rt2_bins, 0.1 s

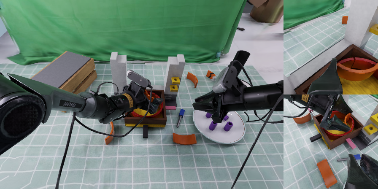R 341 -150 134, 39 67 -63, 86 -51 -1, 15. L 435 -17 65, 65 -62 -43, -69 -73 0, 74. Camera 12 29 517, 69 -2 -73, 1 -100 3

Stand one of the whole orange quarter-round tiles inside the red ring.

0 128 128 128 128 128 128 216 128 128 127 128 128 128 169
